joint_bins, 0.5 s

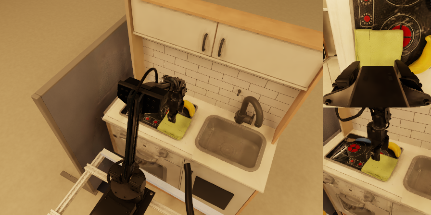R joints 4 17 19 2 51 -90, 319 19 82, -1 0 -100, 100 4 -1, 56. Camera -183 -216 811, 54 32 -78, 51 -86 0

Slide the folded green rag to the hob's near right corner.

127 128 128 129 128 127 255
